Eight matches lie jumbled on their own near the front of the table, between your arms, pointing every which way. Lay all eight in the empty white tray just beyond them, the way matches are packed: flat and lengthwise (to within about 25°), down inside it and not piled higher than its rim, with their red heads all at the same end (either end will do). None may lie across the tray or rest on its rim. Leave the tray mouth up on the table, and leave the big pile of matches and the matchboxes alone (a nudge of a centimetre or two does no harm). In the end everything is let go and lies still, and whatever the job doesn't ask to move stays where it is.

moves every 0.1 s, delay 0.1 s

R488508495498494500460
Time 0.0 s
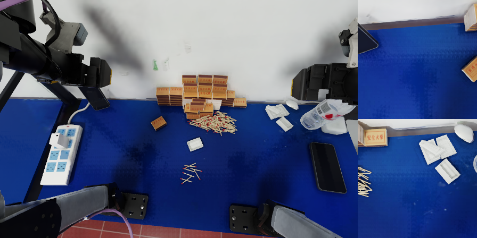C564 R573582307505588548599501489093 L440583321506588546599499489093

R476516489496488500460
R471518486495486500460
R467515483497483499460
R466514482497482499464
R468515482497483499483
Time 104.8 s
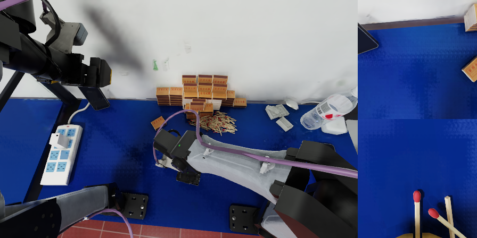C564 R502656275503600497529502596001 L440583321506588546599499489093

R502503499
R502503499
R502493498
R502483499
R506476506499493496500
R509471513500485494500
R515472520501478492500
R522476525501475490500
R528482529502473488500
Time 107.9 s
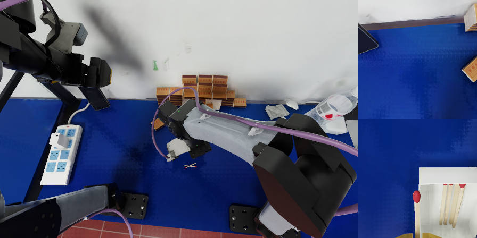C564 R511651295521598506465502594001 L440583321506588546599499489093

R505494509503499497500
R505495507502499497500
R505495506502499498500
R505496506
R505496505
R505496506
R505496505
R505496506
R505496506
R505496505
R505496506
R505496506
R505496505
R505496506
R505496506
R505496506
R505496505
R505496506
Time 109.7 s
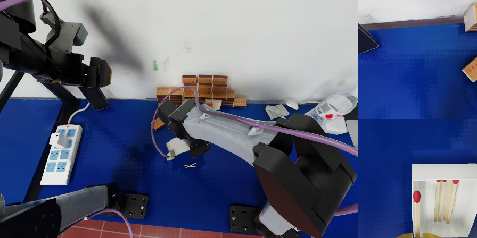C564 R511651296522597508465501594001 L440583321506588546599499489093

R504496505
R503496504
R503496504
R503496504
R503496504
R503496504
R503496504
R502496503
R501497502
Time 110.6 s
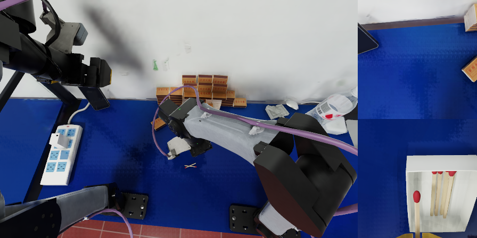C564 R512651297523597509464500593001 L440583321506588546599499489093

R501498500
R501498499
R501498499
R499500501
R497502502499500499500
R495504503
R495506503498501498500
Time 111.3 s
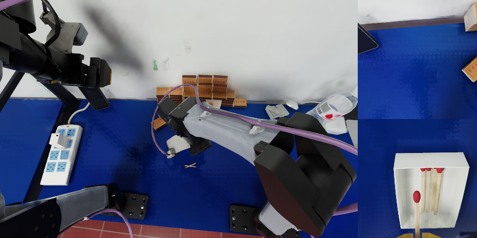C564 R511650299522597510464499593001 L440583321506588546599499489093

R495507501498501497500
R495506501498501498500
R498505498
R500503496
R500502495
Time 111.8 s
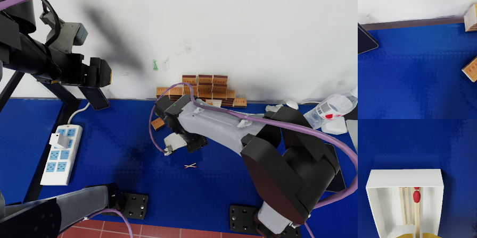C564 R509652301523597509464500593001 L440583321506588546599499489093

R500502495
R500502496
R500502495
R500502495
R501503495
R501503495
R501503495
R501503495
R501503495
R501502495
R501501496
R501500497
R502500497
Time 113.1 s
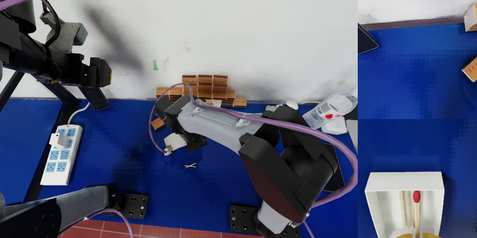C564 R509652301524597509465500594001 L440583321506588546599499489093

R502500497
R501500497
R501500497
R501500497
R501500497
R501500497
R501500497
R501500498
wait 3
R500489499500500500514
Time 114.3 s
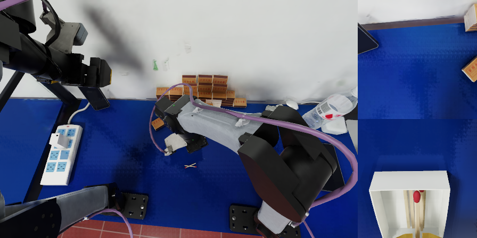C564 R509652300524597508465501594001 L440583321506588546599499489093

R500479499500500500506
R491478487500498506500
R483480474500496512500
R483483471499496512500
R478487465498496516500
